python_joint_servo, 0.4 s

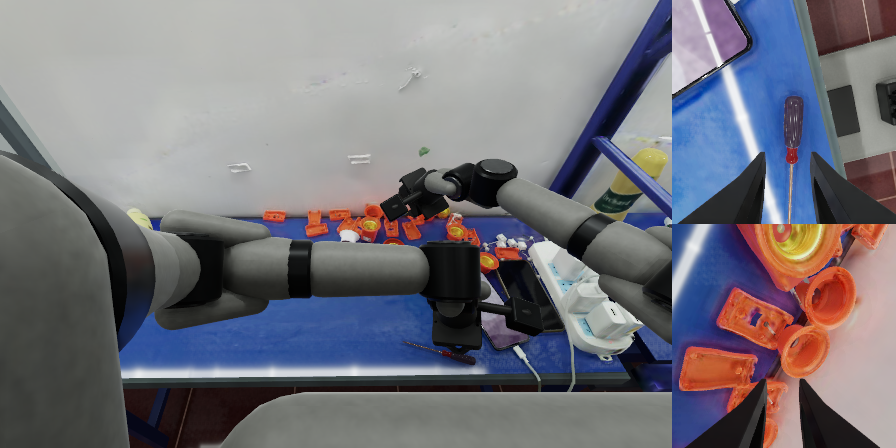R joints -32 30 -38 -84 -47 -7 -54, 624 -102 59, 38 27 -89, 73 50 47, 20. L joints -41 11 -82 -111 -1 69 -41, 309 -145 55, -7 -28 -96, -97 26 0, 28. Torso joints 633. Base. Camera 66 60 586, 69 0 -72, 0 -100 0
right.servo_j([-0.560, 0.527, -0.665, -1.458, -0.817, -0.116, -0.940])
right.gripper.move(0.020)
left.servo_j([-0.720, 0.196, -1.426, -1.943, -0.014, 1.200, -0.714])
left.gripper.move(0.028)
torso.move(0.633)
base.move(0.000, 0.000, 0.000)

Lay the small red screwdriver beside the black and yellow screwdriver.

right.servo_j([-0.556, 0.524, -0.663, -1.458, -0.820, -0.119, -0.939])
right.gripper.move(0.019)
left.servo_j([-0.720, 0.182, -1.435, -1.932, -0.021, 1.197, -0.714])
left.gripper.move(0.027)
